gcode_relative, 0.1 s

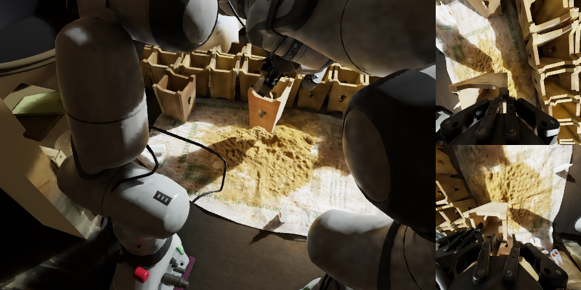R 448 50 279, 14 32 -94, -98 20 -8, 44. L 549 45 220, -10 -7 -99, 98 -20 -8, 11. Camera -206 -27 845, 58 20 -79, 30 -95 -2

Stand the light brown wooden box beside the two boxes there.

T1 G91 G1 X0.6 Y-0.2 Z-6.6 A0.0 B0.0 C0.0 S43.8
T2 G91 G1 X0.0 Y0.0 Z0.0 A0.0 B0.0 C0.0 S0.0
